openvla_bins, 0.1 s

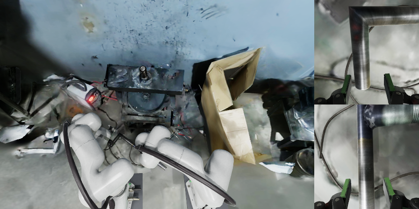R -61 429 1583, -46 36 81, 55 -60 58, 56. L -407 338 1632, 26 46 85, 79 41 -46, 56. Camera 1668, 1 -48 -88

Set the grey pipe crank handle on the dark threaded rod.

128 129 130 127 128 128 157 128 129 130 128 128 128 159
